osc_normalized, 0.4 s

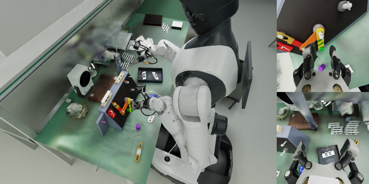R 463 -228 207, 81 16 -56, 17 -98 -3, 120. L 307 109 114, 76 -9 -64, -45 -79 -42, 44. Camera 48 628 995, 26 -56 -79, -91 -41 0

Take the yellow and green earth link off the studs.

[0.000, 0.000, 0.000, 0.000, 0.000, 0.000, -1.00, 0.081, 0.003, -0.037, 0.057, -0.259, 0.042, 0.27]
